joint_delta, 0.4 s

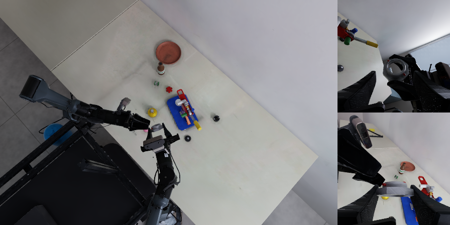R joints 28 58 -39 74 32 -94, 216 -61 298, 46 82 -35, 89 -43 18, 56. L joints -62 68 -31 -18 -29 -51, 196 -14 303, 59 -80 -6, -32 -30 90, 67. Camera 105 -255 1337, 18 20 -96, 73 -68 0

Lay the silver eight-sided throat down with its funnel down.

R501500501502493500458 L500500500500500500501
